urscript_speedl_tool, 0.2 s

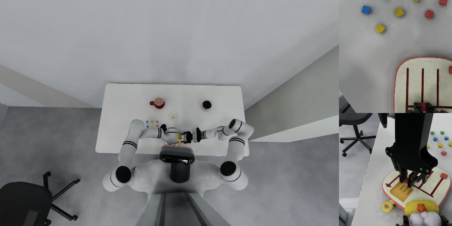R 103 1239 192, -70 71 1, 1 0 100, 53. L 15 1232 171, 3 100 0, 64 -2 77, 13. Camera 1264, 0 95 30, 100 0 0

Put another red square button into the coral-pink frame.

speedl(in_tool([0.000, 0.000, 0.000, 0.00, 0.00, 0.00]), a=5) # right
rq_move(64) # right
speedl(in_tool([-0.001, 0.069, -0.003, 0.00, 0.00, 0.00]), a=5) # left
rq_move(255) # left
